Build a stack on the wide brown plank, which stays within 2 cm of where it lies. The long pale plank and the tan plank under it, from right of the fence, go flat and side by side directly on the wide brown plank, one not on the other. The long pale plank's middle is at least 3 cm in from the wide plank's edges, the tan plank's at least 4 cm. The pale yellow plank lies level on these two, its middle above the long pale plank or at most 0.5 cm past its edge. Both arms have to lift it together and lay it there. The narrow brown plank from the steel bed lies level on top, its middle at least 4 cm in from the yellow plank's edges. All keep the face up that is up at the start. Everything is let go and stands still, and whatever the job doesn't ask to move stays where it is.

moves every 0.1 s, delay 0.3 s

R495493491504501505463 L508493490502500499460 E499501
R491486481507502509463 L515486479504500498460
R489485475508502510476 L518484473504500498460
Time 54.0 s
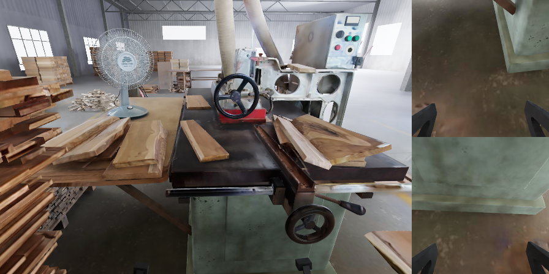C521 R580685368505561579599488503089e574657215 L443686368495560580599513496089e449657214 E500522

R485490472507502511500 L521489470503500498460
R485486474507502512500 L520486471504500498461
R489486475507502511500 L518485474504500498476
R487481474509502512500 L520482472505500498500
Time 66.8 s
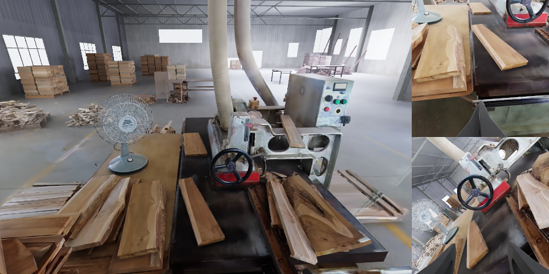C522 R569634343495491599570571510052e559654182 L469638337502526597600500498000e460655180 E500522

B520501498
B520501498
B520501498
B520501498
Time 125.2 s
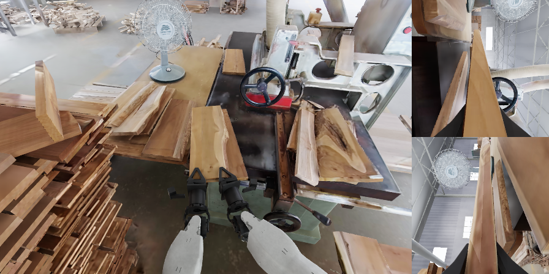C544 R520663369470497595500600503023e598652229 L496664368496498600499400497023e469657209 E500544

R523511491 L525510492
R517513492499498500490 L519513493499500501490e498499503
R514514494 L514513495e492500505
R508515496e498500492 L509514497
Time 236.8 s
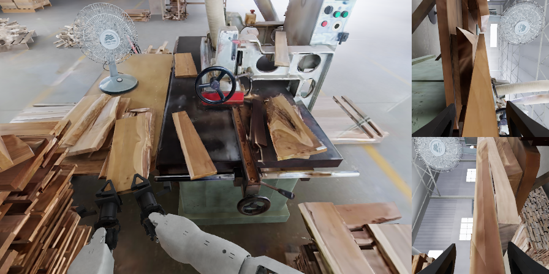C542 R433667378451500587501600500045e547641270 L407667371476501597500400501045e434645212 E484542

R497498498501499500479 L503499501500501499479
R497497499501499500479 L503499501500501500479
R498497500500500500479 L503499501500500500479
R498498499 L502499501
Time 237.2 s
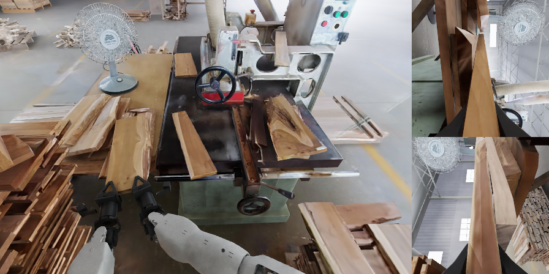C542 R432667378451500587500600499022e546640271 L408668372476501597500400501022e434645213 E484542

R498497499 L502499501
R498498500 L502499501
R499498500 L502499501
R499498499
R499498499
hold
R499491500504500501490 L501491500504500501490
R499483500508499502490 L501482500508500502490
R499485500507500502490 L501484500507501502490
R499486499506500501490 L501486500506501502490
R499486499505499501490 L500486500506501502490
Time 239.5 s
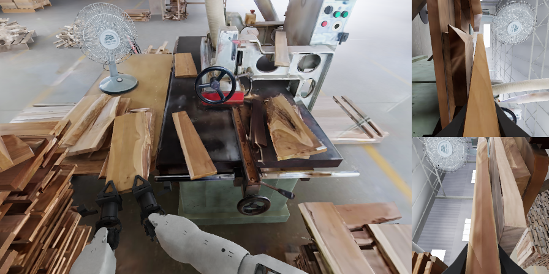C542 R433665378452495587500600505023e547640271 L408666371476495597501400495022e435645213 E484542

R499498500 L500497501
hold
hold
hold
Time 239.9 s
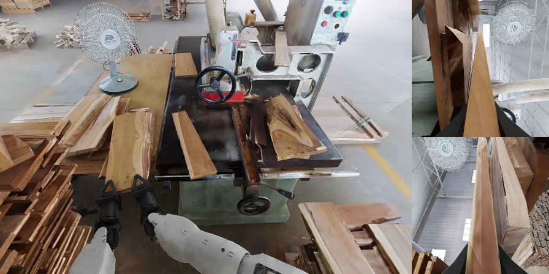C542 R433665378452495587499600506023e547640271 L408665371476495597501400495022e435645213 E484542

R504502500498499500490 L504502500498500500490
R507504501496500499490 L507503501496500499490
R509506501496500499490 L509505501496500499490
R507506499497500499490 L507505500497500500490
R505508499 L505507500
R503509499 L503509500
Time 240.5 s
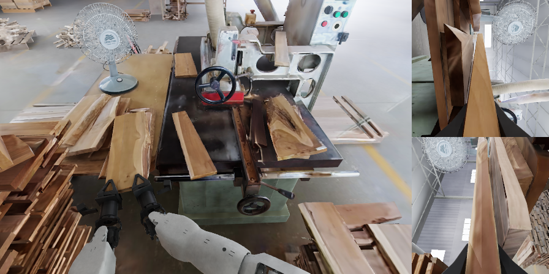C542 R434665378452497587500600503023e548640272 L409666372476498597500400498022e435645213 E484542

R503511500 L502510499
R502510499 L502510499
R501507499 L501506500
R501505499 L502505500
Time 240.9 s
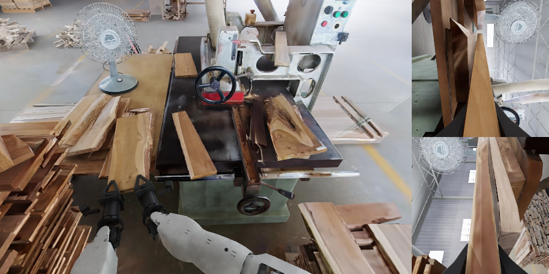C542 R435667378451498587500600502023e548641271 L410668372476498597500400499022e435646213 E484542

R501505499 L502505500
R502505499 L502505499
R502505499 L502505499
R502504499 L502504499
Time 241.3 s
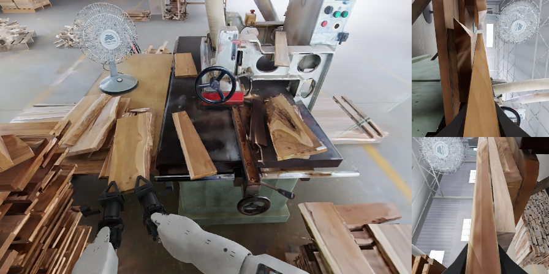C542 R435668378451497587500600503023e548641271 L410668372476498597501400498022e435646213 E484542

R502504499 L501504499
R502503500 L501504499
R502503500 L501503499
R502503500498500500531 L501503500499500499531
R502502500499500500531 L501503499498500499531
R502503500498500500527 L500504499498499498526
R504510501496501499508 L493508498496498498507
R504509500497501499500 L492509497497498499500
R503506500 L493507497
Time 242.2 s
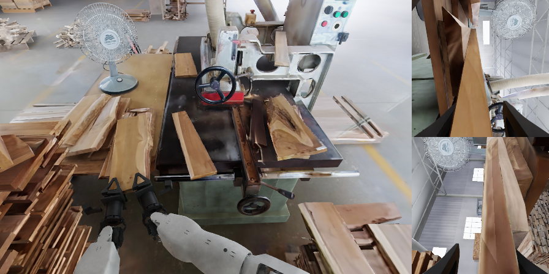C542 R434664378450494587499600506051e548641271 L414665373479494598502400495050e436646214 E484542

R502503500 L496504498
R505502488 L501501486
R510502476 L504501474
R513503469 L506502467
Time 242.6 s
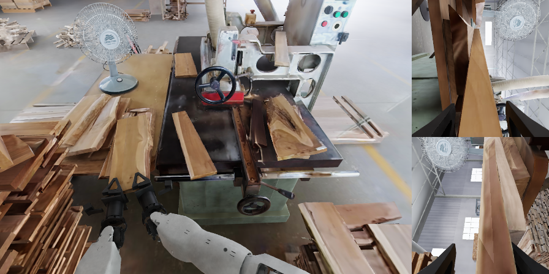C542 R434665378451496587499600504052e549641270 L413667373478497597501400497050e436646212 E484542

R514507473 L505506470
R512505480 L503504476
R508502490 L501500487
R505499491 L501499490
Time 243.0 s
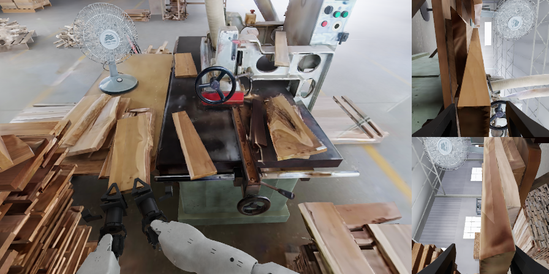C542 R436666368450497587499600503052e554644267 L415668363478497597501400497050e436647205 E484542

R505498492 L500498490
R505498491 L501497489
R505503491 L500502488
R505503491 L500501490
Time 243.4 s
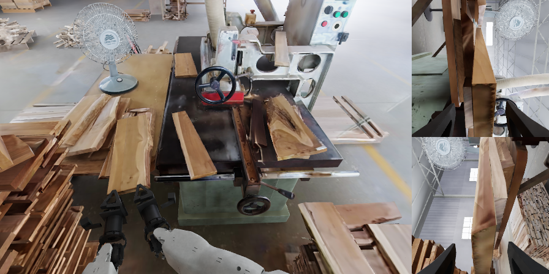C542 R438666365450496587499600503052e558646264 L416667359478497597501400497050e436647200 E484542

R505501492 L500499491
R505500493 L500498491
R504501494 L500499492
R503501497 L500500495
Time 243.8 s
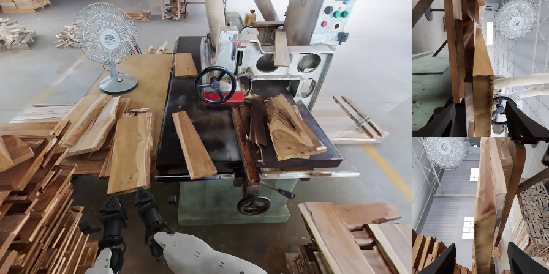C542 R440666361450497587499600503052e560647262 L417668355478497597501400498050e436647196 E484542

R502501498 L499500498
L498498499
R502499500 L498498499
L499498500
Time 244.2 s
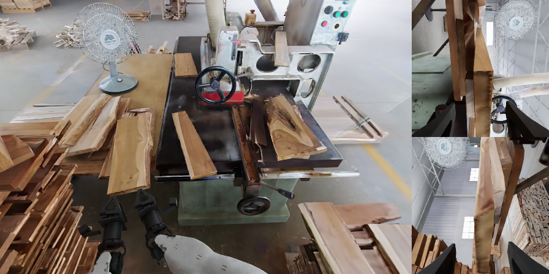C542 R440667360450497587499600503052e561647261 L417669354478498597501400498050e436647194 E484542

hold
hold
hold
hold
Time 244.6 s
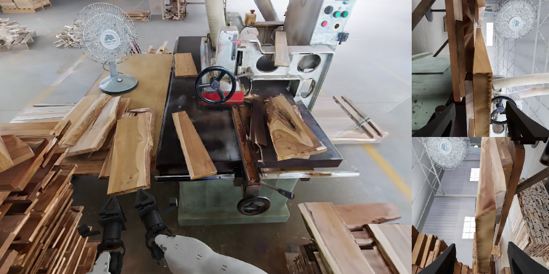C542 R441667360451497587499600503052e561647261 L417668354477498597501400498050e435647194 E484542

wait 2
R515501500499503500500
R530503500498506500500 L500499499
R539506499498507500500
R542509502498507499500e519506478 L502497493
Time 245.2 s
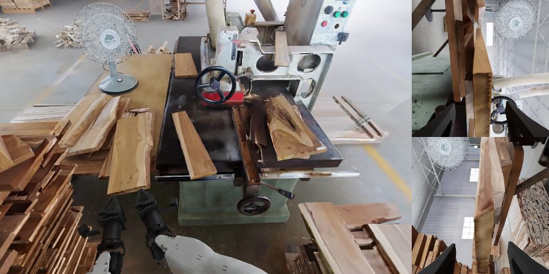C542 R442667360451497587499600503052e563648260 L417668354477498597501400498050e435647194 E484542

R541508504499506499500e517506477 L503495486499501500500
R537507501499505500500 L503495482
R529506500 L502494473
R528503505499502500500 L504492467499501499500
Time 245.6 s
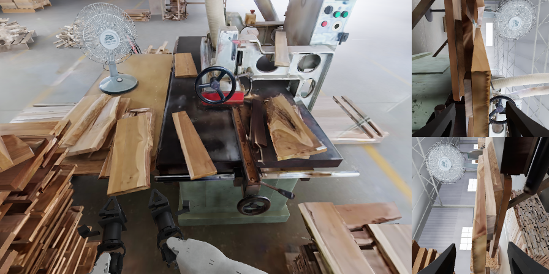C542 R460669362462499592501600501052e571650254 L418667351478497598501400497050e435646190 E484542

R528502510e512501490 L507492463499502499500
R525500511e509501490 L507494461499502500500
R522503507 L507493461499502500500
R517505502 L506492462
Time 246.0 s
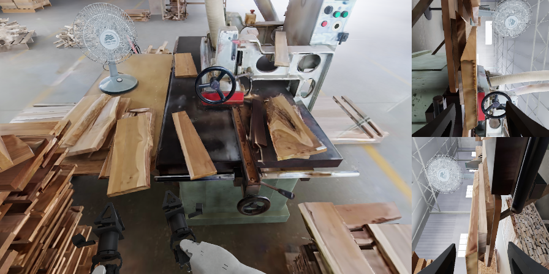C542 R469671363464500593501600500052e576651250 L419663341479497598500400498050e433644181 E484542

R520503506 L507492463499502500500
R523502510 L507491462499502500500
R523501510 L507491463499502500500
R521501508 L507491462499502500500
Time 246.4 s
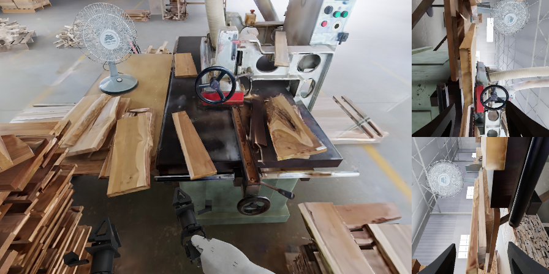C542 R478672366464501593501600500052e581651249 L422660325482498598500400498050e431638165 E484542

R521502507e510499495 L508492462e502482463
R521502507e509499494 L507492462499502500500e504481464
R521502507 L509492462
R520502507 L510492462498503500500
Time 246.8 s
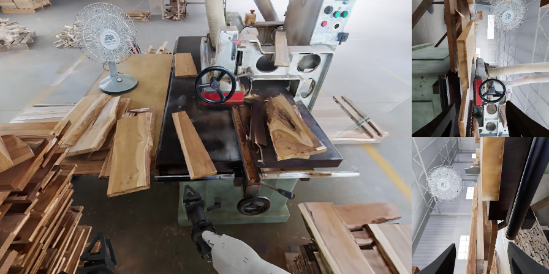C542 R485673369464501593501600500052e586651249 L424656313483499599500400499050e430633153 E484542

R521501508 L509491463499503500500
R522501509 L507491464
R519500508 L508493468499502500500
R515501506 L508495472
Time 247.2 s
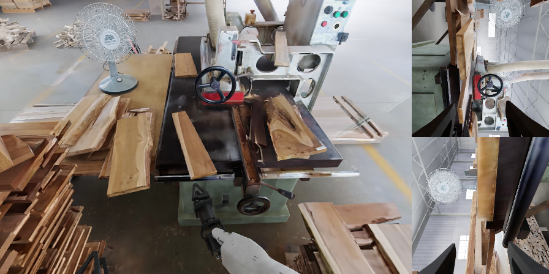C542 R493674372464501593501600500052e590650248 L427652299485500599500400500050e430625140 E484542

R511500505 L505495478e505483480
R508500503 L504496485e506489486
R504499507e496500500 L503497490
R501499510e493500502 L503497493500501500500
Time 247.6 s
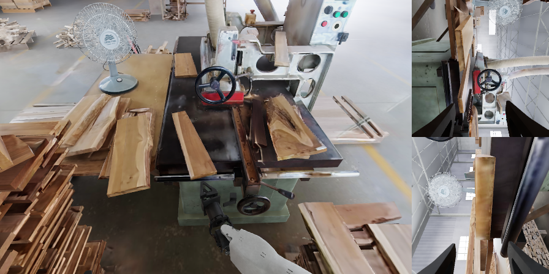C542 R499675374464501593501600500052e593650248 L429650288487500599500400500050e430617131 E484542

R500498511 L502496494
R497499509 L502497495
R496497509 L502498495
R497497510 L501497495
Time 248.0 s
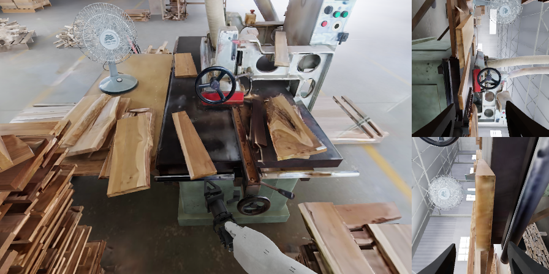C542 R502675378464500593501600500052e593649249 L430649285487501599500400501050e431614128 E484542

R498497510 L501497495
R498497507 L501497496
R498497505 L501498498
R498497503 L501498500
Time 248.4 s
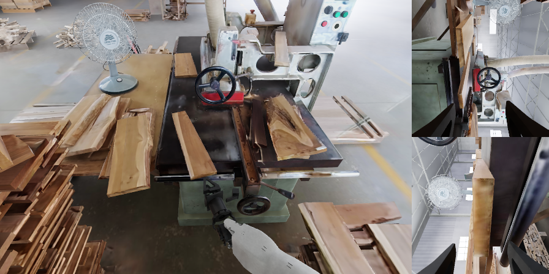C542 R501675380464500593502600500052e592649250 L430649283487501599500400501050e431613126 E484542

R498498502 L501498500
R498497502 L501498500
R498497502 L501498500
R499497501
R500498501
hold
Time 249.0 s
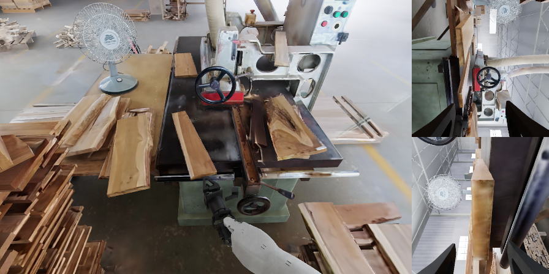C542 R501675381464500593501600500052e591649251 L430649283487501599500400501050e431613126 E484542

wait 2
R496499509
R492500518
R489498524
R488495525
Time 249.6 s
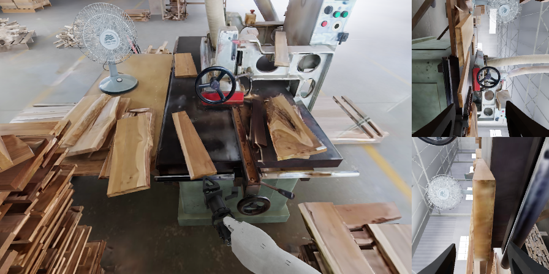C542 R501676382463501593501600500052e590649253 L430649283487501599500400501050e431613126 E484542

R489496523
R492498519
R494498516e484498508
R497498509e489499503
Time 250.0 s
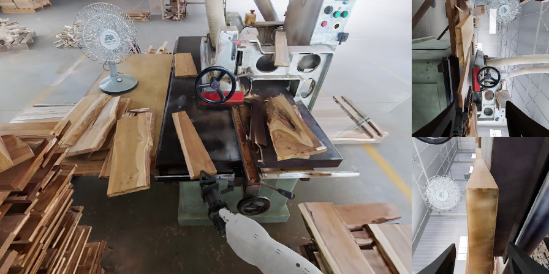C542 R496676391463500593501600500052e584648258 L430649283487501599500400501050e431613126 E484542

R496499506
R495500504
R495500506
R495498507
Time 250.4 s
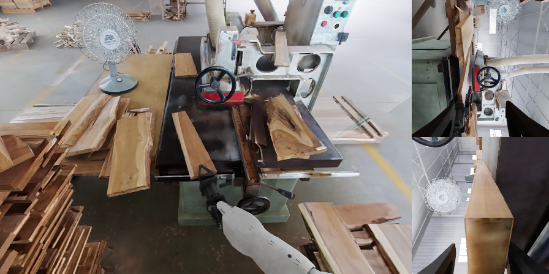C542 R496675396464500593500600500052e580648262 L430649283487501599500400501050e431613126 E484542

R495498507
R495499507
R497499504
R498499502500500500460
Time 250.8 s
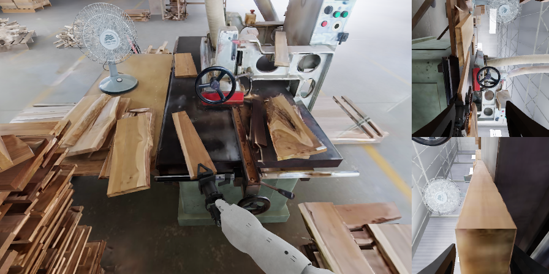C542 R494675399464500593500600500052e578647264 L430649283487501599500400501050e431613126 E484542

R499499500500500500460
R499499499500500500461
R499499499500500500479
R500499499500500500479
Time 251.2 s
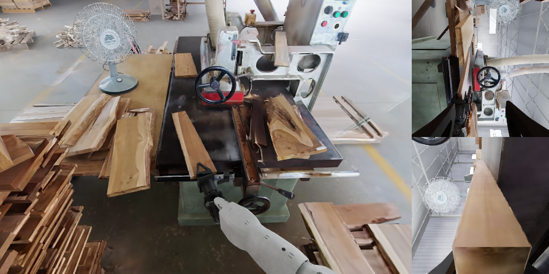C542 R494675400464500593500600500022e577647265 L430649283487501599500400501050e431613126 E484542

R500499499500500500479
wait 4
R500487500502500500490
R500474500504500501490
R499463500506500502490
R499457501508500502490
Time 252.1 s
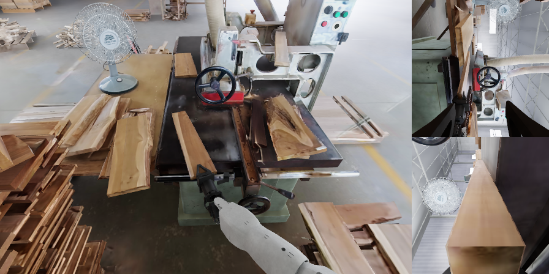C542 R494675400464501593500600499022e577647264 L430649283487501599500400501050e431613126 E484542

R499450503509500502490
R498442504511499503490
R498449505512499503490e498499501
R498459505511500503490e495499501
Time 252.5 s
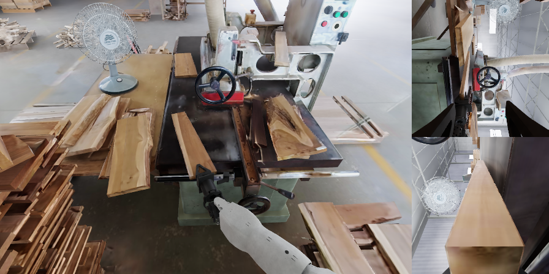C542 R493670397464503593500600497022e579647263 L430649283487501599500400501050e431613126 E484542

R499470505509501503490
R495473502508500503490
R495472502508499502490
R495470503508499503490
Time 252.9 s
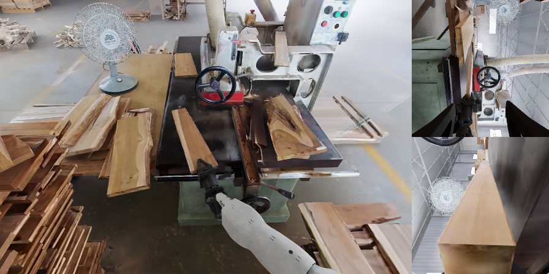C542 R495665399465500594500600501023e580647263 L430649283487501599500400501050e431613126 E484542

R497473504507499502490
R498481504505500501490
R500490503
R501497501
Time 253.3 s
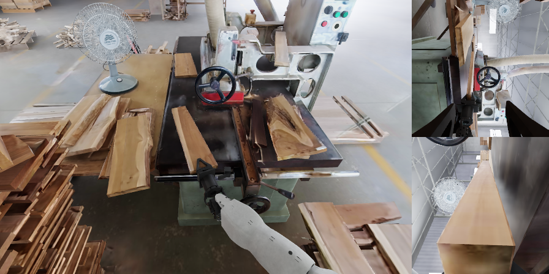C542 R494661398464494593499600506023e580647263 L430649283487501599500400501050e431613126 E484542

hold
hold
hold
R488495492499500500490
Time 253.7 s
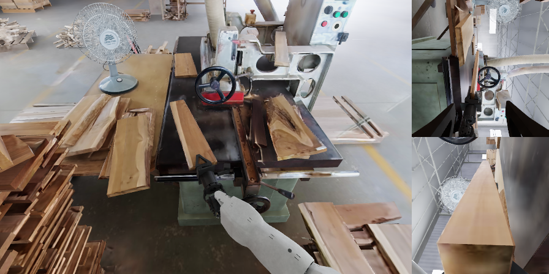C542 R493658399464492593498600507023e579647263 L430649283487501599500400501050e431613126 E484542

R476489485498500500490
R466485480497499500490
R473487485
R474488485
R475490485500501499490
R472489484e478501490
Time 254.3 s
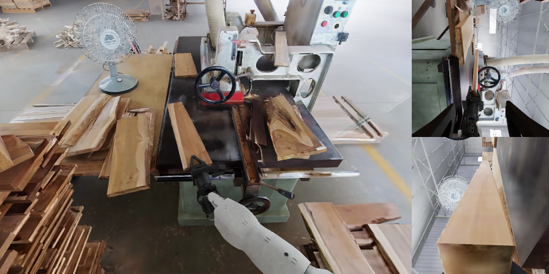C542 R484655394464496593498600504023e576648262 L430649283487501599500400501050e431613126 E484542

R477491487499500500490e482501491
R472492484
R470495482
R467497480
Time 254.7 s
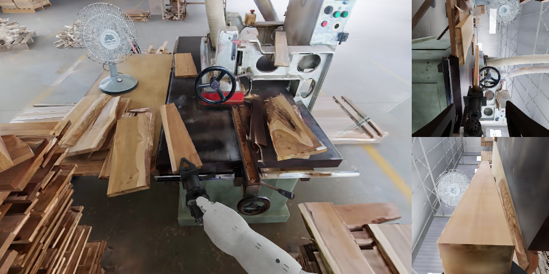C542 R476653389465497594499600503023e571648260 L430649283487501599500400501050e431613126 E484542

R475498486
R474497486
R472497485
R468498483
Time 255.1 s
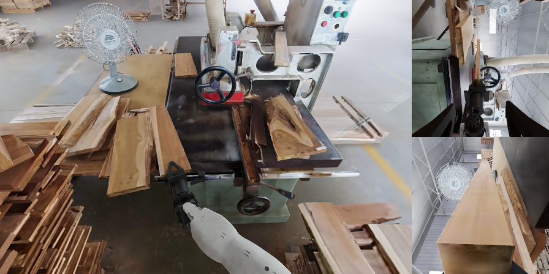C542 R465652382464497593499600503023e565649257 L430649283487501599500400501050e431613126 E484542

R474496487
R472495485500500500490
R468495483
R465496481
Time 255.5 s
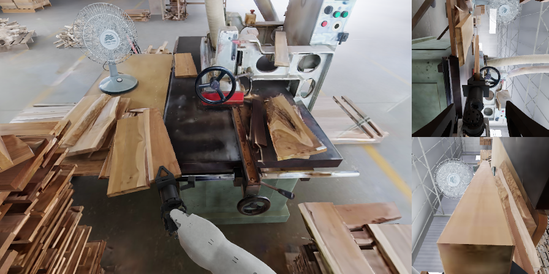C542 R456653377465498594499600502023e558648255 L430649283487501599500400501050e431613126 E484542

R474495487
R472495485
R469497483
R467497482
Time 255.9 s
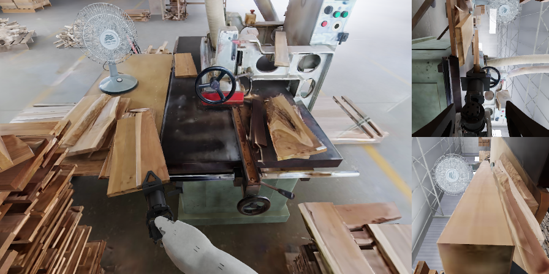C542 R446653371466499594499600501023e551647253 L430649283487501599500400501050e431613126 E484542

R476495486e490495505 Le499498500
R473496484
R484495493e495495510 Le499498500
R482499492
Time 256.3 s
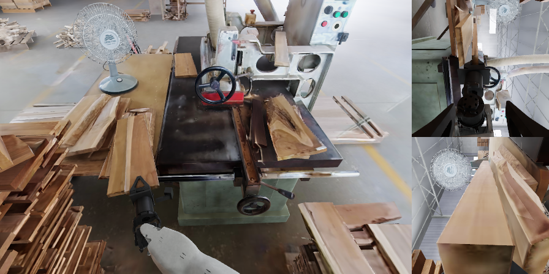C542 R436654364465499594499600500023e545646253 L430649283488501599500400501050e431613126 E484542

R487498495e494495508 Le500499500
R484499491
R488496493e497496507 Le500499500
R488502493501500499490
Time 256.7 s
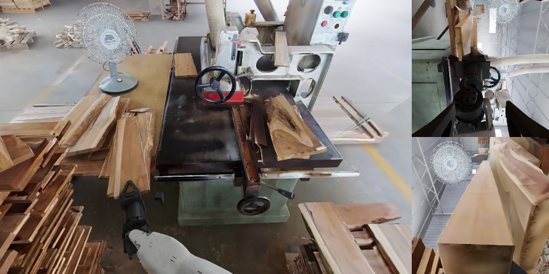C542 R431655363466499594499600501023e543645255 L430649283488500599500400500050e431612126 E484542

R487507494
R490506495e493496502 Le500499500
R491505494
R494506497500499499490
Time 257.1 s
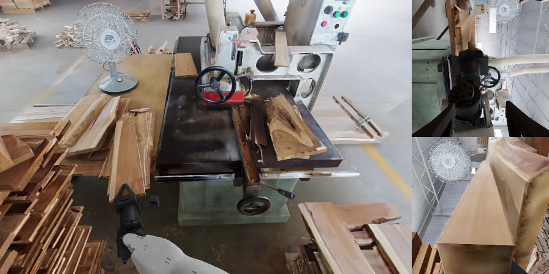C542 R428657360466499594500600501023e541644256 L430649283488500599500400500050e431612126 E484542

R496510497
R497508497e500498503 Le500499500
R497509497
R497508498
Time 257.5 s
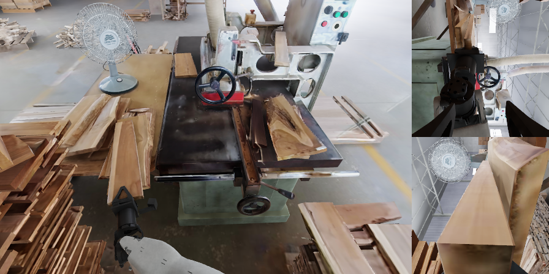C542 R426659360466498594499600502023e539643256 L430649283488500599500400500050e431612126 E484542

R498511498
R497512497
R497514497497499498490
R497512497497499498490e500498502 Le500499500
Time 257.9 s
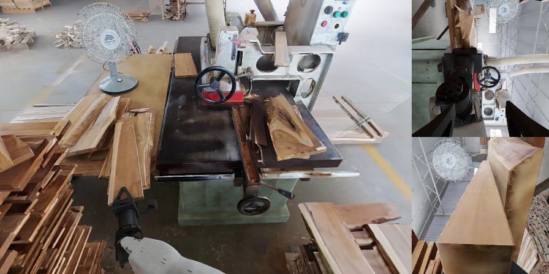C542 R426660360466496594499600503023e539643257 L430649283488500599500400500050e431612126 E484542

R497513497497499499490
R499512498497500498490
R499512497497500498490
R498511496496500498490
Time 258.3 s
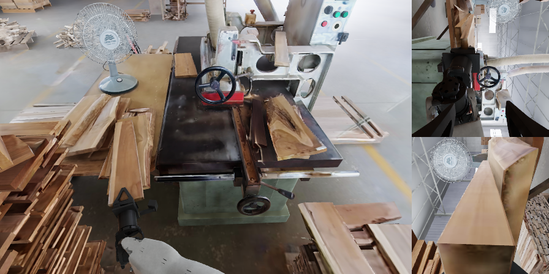C542 R426661360466496594499600504023e538642257 L430649283488500599500400500050e431612126 E484542

R498510496496499498490
R498510496496499498490
R499511497497500498490
R500510497497500499490
R499508497
